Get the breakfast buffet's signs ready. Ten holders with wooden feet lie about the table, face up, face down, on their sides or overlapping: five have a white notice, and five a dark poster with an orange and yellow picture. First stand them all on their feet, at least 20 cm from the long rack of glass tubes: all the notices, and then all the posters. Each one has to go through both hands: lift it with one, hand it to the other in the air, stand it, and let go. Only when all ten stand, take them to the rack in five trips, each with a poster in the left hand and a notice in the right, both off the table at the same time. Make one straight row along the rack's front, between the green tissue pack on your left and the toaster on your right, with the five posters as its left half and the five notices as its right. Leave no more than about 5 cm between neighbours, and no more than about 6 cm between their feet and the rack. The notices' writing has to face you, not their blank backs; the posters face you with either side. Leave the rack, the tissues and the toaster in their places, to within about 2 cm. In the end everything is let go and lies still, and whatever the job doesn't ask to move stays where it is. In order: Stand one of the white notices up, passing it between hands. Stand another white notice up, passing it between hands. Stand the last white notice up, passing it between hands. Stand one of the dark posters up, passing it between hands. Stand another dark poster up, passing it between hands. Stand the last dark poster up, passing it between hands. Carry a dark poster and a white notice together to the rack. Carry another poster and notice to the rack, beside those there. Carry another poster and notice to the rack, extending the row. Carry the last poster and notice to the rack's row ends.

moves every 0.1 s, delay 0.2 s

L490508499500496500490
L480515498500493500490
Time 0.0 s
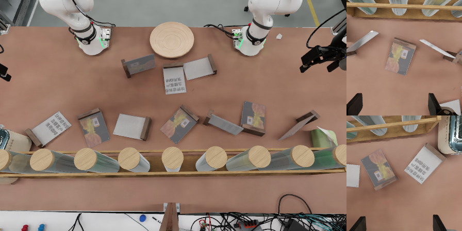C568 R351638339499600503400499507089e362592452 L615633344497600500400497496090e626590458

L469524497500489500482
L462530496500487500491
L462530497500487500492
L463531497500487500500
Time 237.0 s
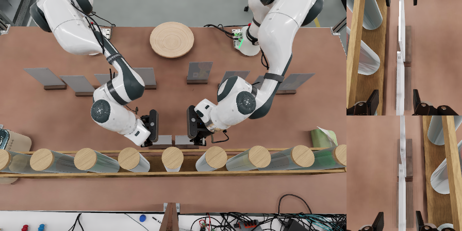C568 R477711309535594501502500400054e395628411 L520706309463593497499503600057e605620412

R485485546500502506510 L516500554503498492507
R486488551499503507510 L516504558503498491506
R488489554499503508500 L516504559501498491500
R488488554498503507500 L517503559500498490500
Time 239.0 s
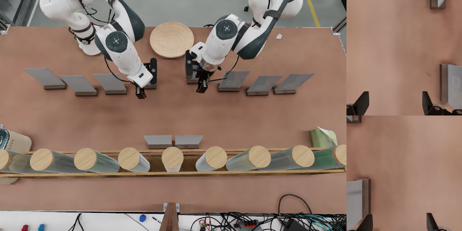C568 R464704365509599505504505400075e384596447 L529701372487599502500498600076e613592453

R491494543495503502500 L517504546498498494500
R493493535495503501500 L516503537498498495500
R494493537495503501500 L516503539498498495500
R493493538495503501500 L516502542498498495500
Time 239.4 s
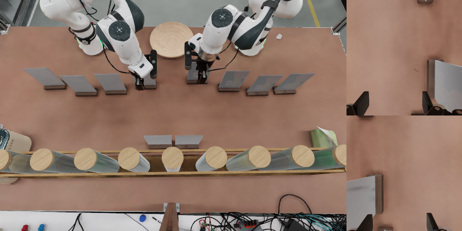C568 R462704376505600505504505400075e381593453 L530702383491600502500498600076e615591461

R492494540495503501500 L516503546499498495500
R493494534495503501500 L515502540499498496500
R493494531494503501500 L514502538499498496500
R494494527494503500500 L514501533500498497500
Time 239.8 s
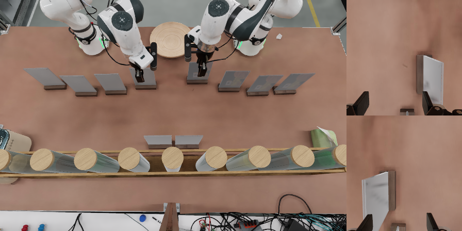C568 R460704387502600505504505400075e378592460 L532702394495600500500500600076e617590469

R495494524495503500500 L513502531501498497500
R496494520495502500500 L511502528501497498500
R497494517495502499500 L510501524501497498500
R498494514495503499500 L509501521501497499500
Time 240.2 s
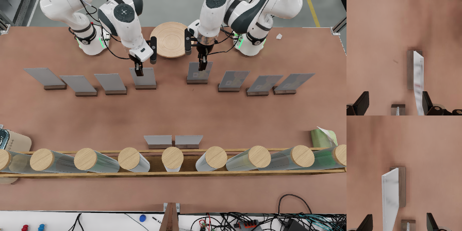C568 R458705395500600505504505400075e376590465 L534703402498600499501501600076e619589474

R498494512495503499500 L509501519
R499493511495503499500 L508501518
R499493511495503499500 L508501518501498499500
R499493511495503499500 L508500518
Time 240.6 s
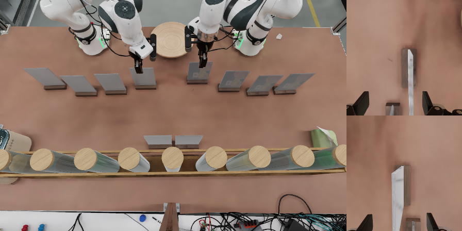C568 R457705399499600505504505400075e375590467 L534703406499600499501501600076e620589477

R499493509495503499500 L508500516
R500492507495502498500 L507500513500497499500
R500492504495502498500 L507500510500497499500
R500492503495502498500 L507500509501497499500
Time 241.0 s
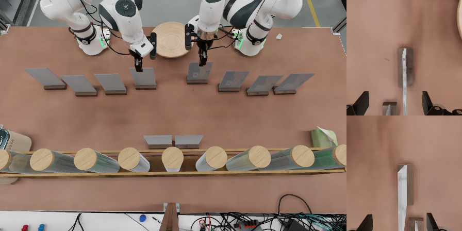C568 R457705401498600504504505400075e374590468 L535704409499600500501500600076e621589479

R501492502495502498500 L507500508
R501493502495502498500 L507500507
R501493502496502498500 L506499506
R500495502497502499500 L504499504
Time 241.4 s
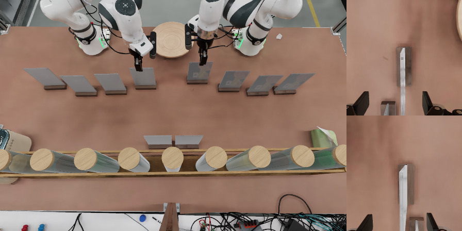C568 R457705402498600504503504400075e373590469 L535704410500600500500500600076e621589480

R499497501 L502499503
hold
R500502498
R501503498
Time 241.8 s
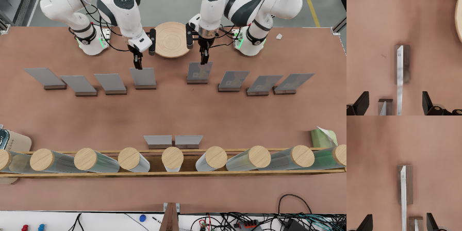C568 R457703402500600500502500400075e372589472 L537703411500600500499500600076e622590481

R501502498
R502502498
R502502498
R502502498
R502502498
R502502498
R501517496 L500515499
R500531495 L502530500
R500532496 L501531499
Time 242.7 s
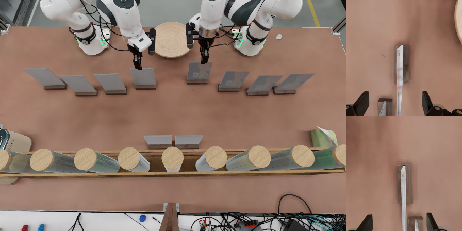C568 R457703402500600500501500400075e372589472 L537703411500600500499500600076e622590481

R499541497 L500540499500501500500
R499541497 L499542499
R499535497 L498537499
R499521498 L498525498
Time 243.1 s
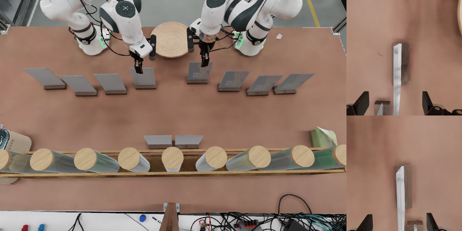C568 R457712401500600500501500400075e375590468 L538711412500600501498499600076e621589479

R499508499 L498512496498502500500
R499500499500500499460 L497503495497502500460
R500497499499500499460 L498500494496502500460
R499497500499500499460 L498500494496502499460
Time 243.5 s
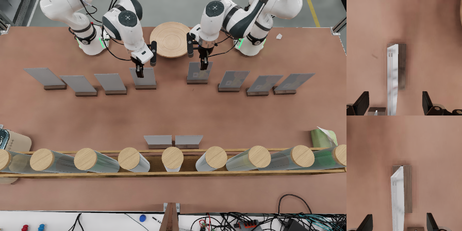C568 R456720401499600501501501400074e378591464 L538718413500600503498497600075e618589474

R499497500500500500460 L499500495497502499460
R498497501500500500460 L499500495497502499460
R498497501500500500466 L499500495497502499468
R498488501500500500480 L499491496498501499483
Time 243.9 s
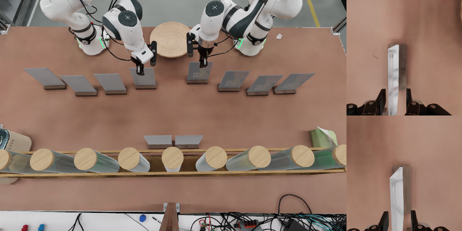C568 R457719400500600501501501400027e378591464 L538718413500600502499498600025e618589474

R498479501500500500493 L500482497498500500493
R498468501500500500493 L500472497499500500493
R498458501500500500493 L501462497499500500493
R498463502 L502465498
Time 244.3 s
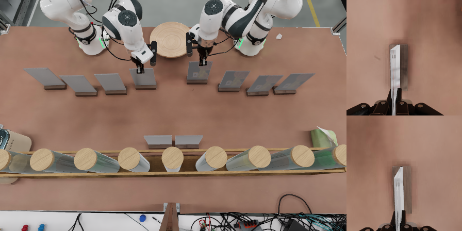C568 R457719400500600500501500400007e377591464 L537718412500600501500499600007e618589475

R499472503 L503473499
R499483504 L504483500
R499490505 L504490501
R499493505 L503493501
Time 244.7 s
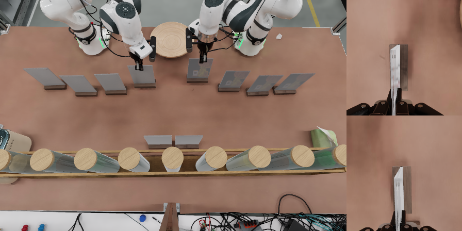C568 R456711399500600499501499400007e375590468 L537711411500600498500502600007e620589478

R499493505 L503493501
R500492504 L502493501
R501492503 L500493501
R502494503 L498495502
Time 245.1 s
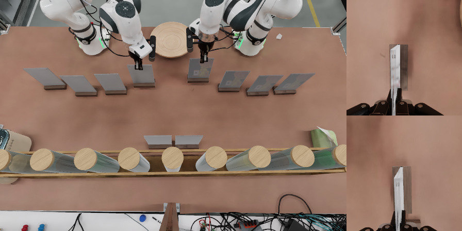C568 R456710400499600499501499400007e374590468 L538710411501600499499501600007e621589479

R502497502 L498497503
L498499503
L499501502
L499502502
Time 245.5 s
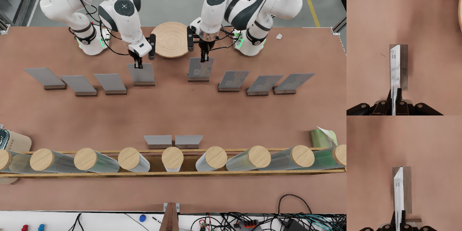C568 R456708401500600500501500400007e373590469 L538708411500600499500501600007e622589480

L499502501
hold
hold
hold
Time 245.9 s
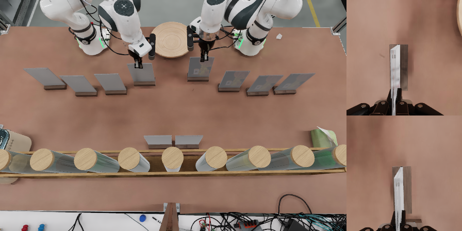C568 R456708401500600500501500400007e373590469 L538708411500600500500500600007e622589480

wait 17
R501499499
R501499499
R500499485 L502500485
R498499471 L504500470
R497500458 L506500456
R498500463 L505500461
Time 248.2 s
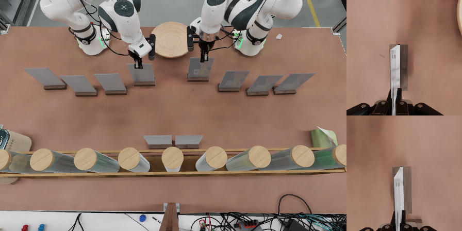C568 R456709400500600500501500400007e374590469 L538708411499600500499500600007e621589479

R496502459 L507501456
R494502457 L509502454499502498493
R491501453499498502493 L511501449499502497493
R491500462499498503493 L510500459499502497493
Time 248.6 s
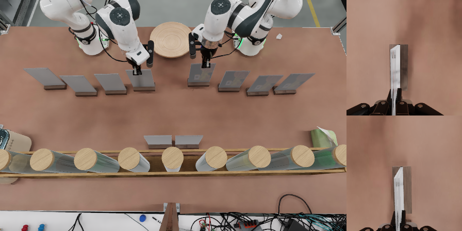C568 R455709390502600501500501400007e376591464 L539708401498600501498499600007e619589474

R488500460498498503493 L511500458499502497493
R486500458498498504493 L513500457499503497493
R484499454498498504493 L516499452499503497493
R486499463499499504493 L514498461499503498493
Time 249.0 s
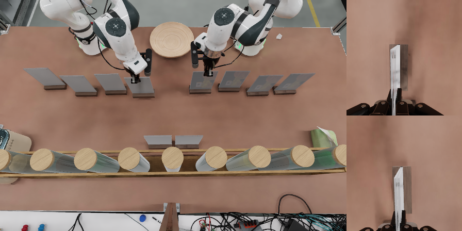C568 R454709380503600502500502400007e378592458 L541709389498600501497499600007e617590466

R485499461499499504493 L515499459499503497493
R484499460500498505493 L516499458499503497493
R482499456500498505493 L518499453499503497493
R484498465500498505493 L515498463500502497493
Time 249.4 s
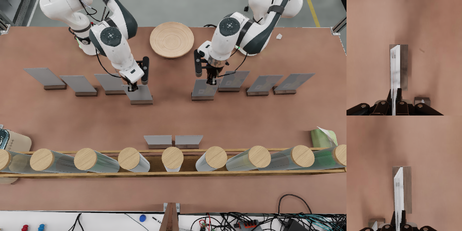C568 R452709369504600501500501400007e380593452 L544709378497600500497499600007e616591460

R484499462500498505493 L515499460500502497493
R484499461499498505493 L515499459500503497493
R483498456499498505493 L517498454500503497493
R485498465500499505493 L515498463500503496493
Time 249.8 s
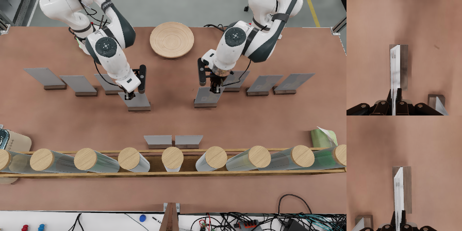C568 R449710359504600501500501400007e381596447 L548710367497600500496500600007e615592454

R485499462500499505493 L515498460500503496493
R485499459500498505493 L513498458500503496493
R485499454500498504493 L514498453500503497493
R486498463500498504493 L512497462501503497493
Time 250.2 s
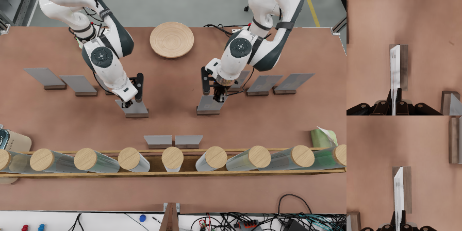C568 R446710349504600500500500400007e383598441 L551710356497600500497500600007e614594447

R487499461500499504493 L512498459501502497493
R488499460501499505493 L511498457501502497493
R488498455501499505493 L511497452500503497493
R489498464500498505493 L510497461500503497493
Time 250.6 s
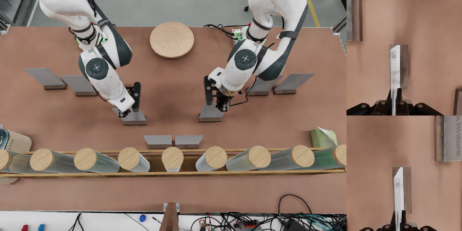C568 R444710338504600500500500400007e385602435 L553710345497600500496500600007e613597440

R489498460500498504493 L509498459500503497493
R489499459500499504493 L509498457500502497493
R489498454500499504493 L509497451500503497493
R490498463500499504493 L508497460500503497493
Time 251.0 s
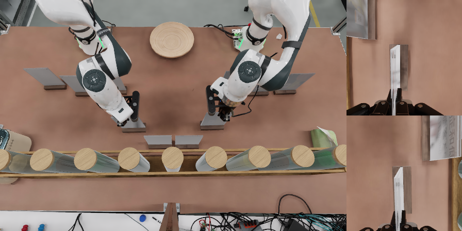C568 R444710328504600500501500400007e387607428 L555710334497600500496500600007e612601432

R491501462501499504493 L507499458501503497493
R493503464501499505493 L506501460501502497493
R493503465501499505493 L505501460501502497493
R493502471500499504493 L505500467500502498493
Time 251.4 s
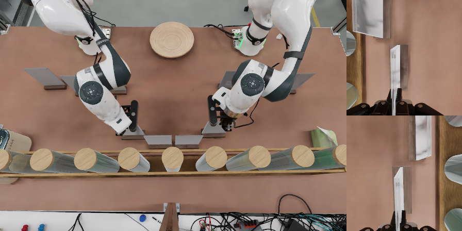C568 R443710318504600500501500400007e388613421 L556710323498600500497500600007e611606424

R494507477500499504493 L502504473500502498493
R494509484500499504493 L501507480500502498493
R494510488500499504493 L501508485500503497493
R494508490500499504493 L501507488500503497493
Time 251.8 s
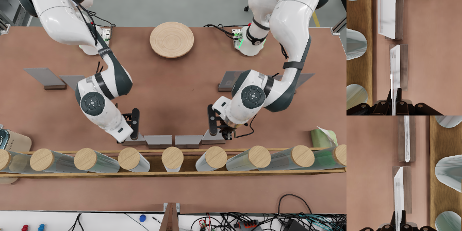C568 R445713311504600500501500400007e390619415 L555712314498600500496500600007e609612418

R493504492500499504493 L501503491500503497493
R493503494500499504493 L502502493500502497493
R493503495500500504493 L502502495500502497493
R492504496500500504493 L503503496500502497493
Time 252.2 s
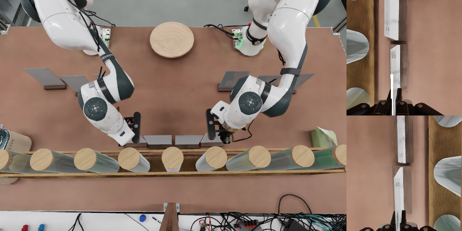C568 R445716309504600501501501400007e391622413 L554716312498600500497499600007e609615415

R493505497500500504493 L503504496500502497493
R493505497499500504493 L503504496499502497493
R493502496499500504493 L503501495499502497493
R493500496499500504493 L504500495499502497493
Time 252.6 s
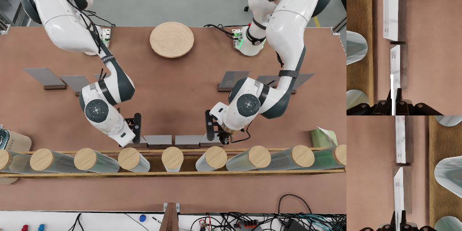C568 R445718309503600501501501400007e392624413 L554718312498600501497499600007e608616414

R493498495499500504493 L504500495499502498493
R492498495499500504493 L504500495
R492498495499500504493 L504500495
R494499496499500503493 L504500495
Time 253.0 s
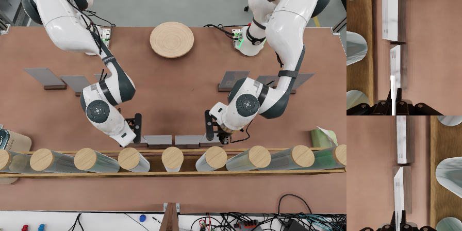C568 R445719309503600501502501400007e392624412 L554718312498600501497499600007e608617414

R496499499 L504500496
R497499500 L502500497
R498499501
hold
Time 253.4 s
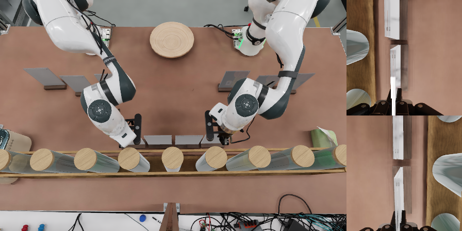C568 R444719308500600500503500400007e392624412 L554718311500600500498500600007e608617414

hold
hold
hold
L501500502
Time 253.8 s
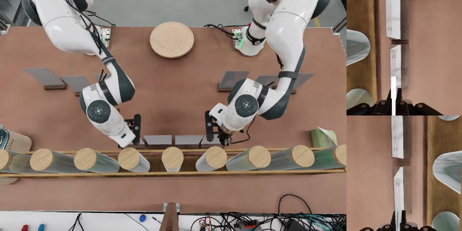C568 R444718308500600500502500400007e392624412 L554718310500600500499500600007e608617413

L501499502
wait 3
R500500500500500500529 L500500501500500500529
R500501500500500500529 L500500501500500500529
R500490500500500500529 L500489501500500500529
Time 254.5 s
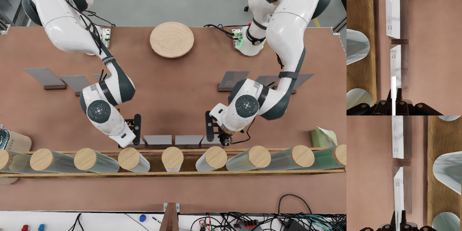C568 R444718308500600500502500400007e392624412 L555718311500600500499500600007e608617413

R500479501500500500517 L500478501500500500517
R497467507500500500517 L501465506500499500518
R495457513500500500513 L503455511500499500513
R490460527501500500531 L508458523500499500530
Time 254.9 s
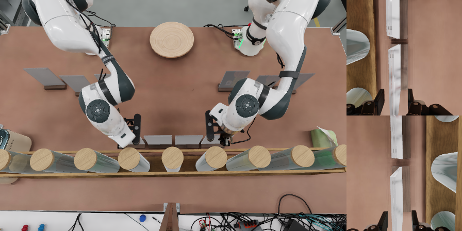C568 R444716307500600500502500400036e391624412 L555716311500600501499499600037e608617414

R485465539501500500519 L511465534500499501519
R484477541501500500518 L512477536500499501517
R480488550501500500512 L514489545500499501513
R478495554501500500508 L515495551500499502508
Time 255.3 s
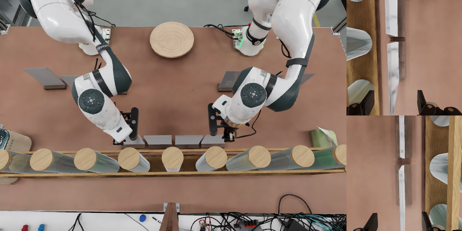C568 R443704310500600499502499400065e390618416 L556704314502600500499500600065e610611419

R476499558500500499507 L515499554500498503507
R480500548 L512500545500498504500
R479500549 L513499546500498504500
R479499550 L514498547499498504500
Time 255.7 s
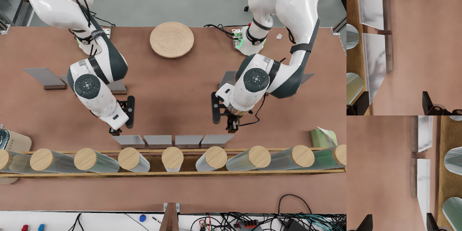C568 R439702321498600501503501400075e386609425 L560702325503600501500499600076e613604428

R478500554 L515499551499498504500
R482500545 L512499543499498504500
R481500548499502497500 L513498545499498504500
R480500550499502497500 L514498546499498504500
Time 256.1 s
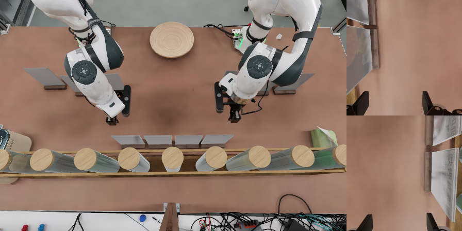C568 R434701333497600501503501400075e382602434 L564701336504600501500499600076e615598437

R479500554499502497500 L515499550499498504500
R483500545499502496500 L512500541499498504500
R483500547499502496500 L513500543498498505500
R482500549499502496500 L514500545498498505500
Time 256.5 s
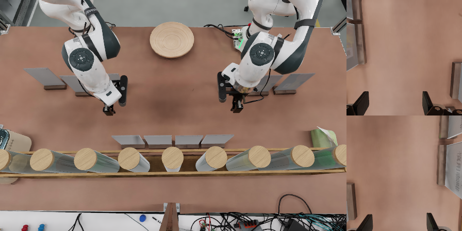C568 R429701344496600501503501400075e378596443 L568701347504600502501498600076e618593447

R481501554499502496500 L516500550498497505500
R485501545499502495500 L514500541498497504500
R485501547499502495500 L514499542498497504500
R484501549499502494500 L514500544498498504500
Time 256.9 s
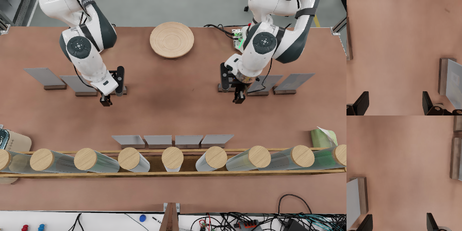C568 R424701354495600501504501400075e375593453 L572702359504600502501498600076e619591458

R483503554499502494500 L514501548498498505500
R487502545499502494500 L511501539497498505500
R486502547499502494500 L511501541497497505500
R486502549499502494500 L511501544497497505500
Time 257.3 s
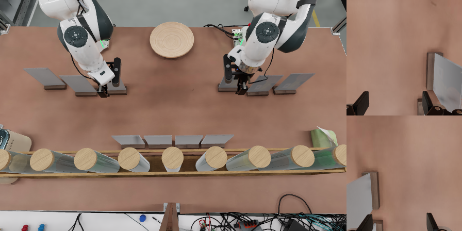C568 R420701365495600501503501400075e371590462 L577702369505600503501497600076e621589468

R485503551499502494500 L511502547497498505500
R489503545499501494500 L509501540497498505500
R490503542498501494500 L509501537497498505500
R493503538498501494500 L507501532497498506500
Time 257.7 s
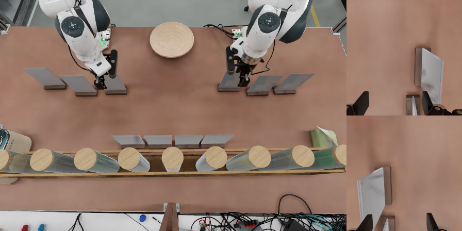C568 R415702376495600502502502400075e367589472 L581703380505600502501497600076e624589479

R495503535498501494500 L505501529498498506500
R497503532499501494500 L504501526498498506500
R498502528499501493500 L503501523498497506500
R500502525499501493500 L501500520499497506500
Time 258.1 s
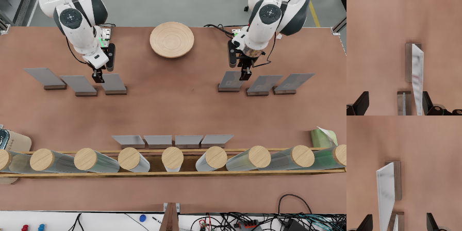C568 R411703384494600501503501400075e364589480 L584703388506600501501499600076e626591489

R500502522499501493500 L501500518499497506500
R501502521499501494500 L500500517499498506500
R501502520499501494500 L500500517499498506500
R502502521499501493500 L499500517499498507500
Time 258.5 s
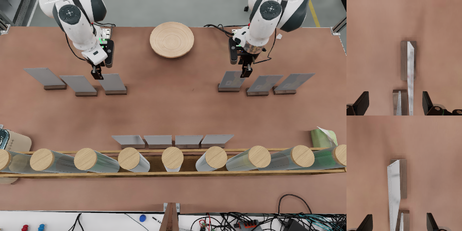C568 R409703388494600501503501400075e362590485 L585703392506600501501499600076e627592494

R503502519499501493500 L499499515499498507500
R504501516499501493500 L498499513500498507500
R504501513499501494500 L497499510500497506500
R505501511499501494500 L496499509500497506500
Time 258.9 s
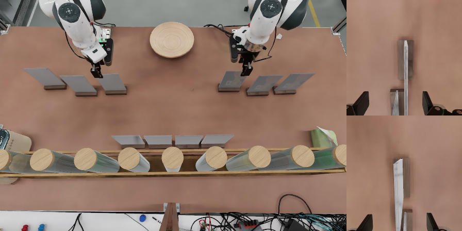C568 R408703391494600501502501400075e361590487 L586704394506600500501500600076e628592496

R506501511499501494500 L496499508500498506500
R506501511499501494500 L495499508500498506500
R504501510499500494500 L497499507499498505500
R502500507499500496500 L499499505499499504500
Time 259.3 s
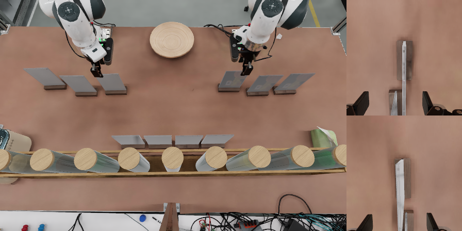C568 R409703392496600501502501400075e360591489 L586704395504600501500499600076e629593497

R500499504 L500499502
hold
L499501497
R501500497 L498501497
